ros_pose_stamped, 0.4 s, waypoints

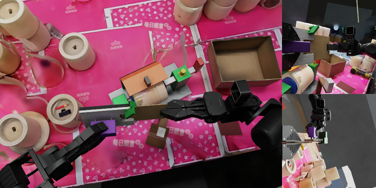R 312 -69 339, 16 99 4, 94 -14 -32, 2. L 301 118 361, 41 -89 -22, -31 9 -95, 24. Camera 213 28 1021, 24 -6 -97, -25 -97 0
right_pose: {position: {x: 0.3119, y: -0.0695, z: 0.3393}, orientation: {x: -0.591, y: -0.358, z: -0.469, w: 0.550}}
right_gripper: {position: 0.0019}
left_pose: {position: {x: 0.3010, y: 0.1175, z: 0.3615}, orientation: {x: -0.260, y: 0.736, z: -0.622, w: 0.057}}
left_gripper: {position: 0.0240}

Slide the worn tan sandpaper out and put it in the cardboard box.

right_pose: {position: {x: 0.3095, y: -0.0877, z: 0.3389}, orientation: {x: -0.593, y: -0.357, z: -0.468, w: 0.549}}
right_gripper: {position: 0.0000}
left_pose: {position: {x: 0.3010, y: 0.1176, z: 0.3613}, orientation: {x: -0.260, y: 0.736, z: -0.622, w: 0.057}}
left_gripper: {position: 0.0000}
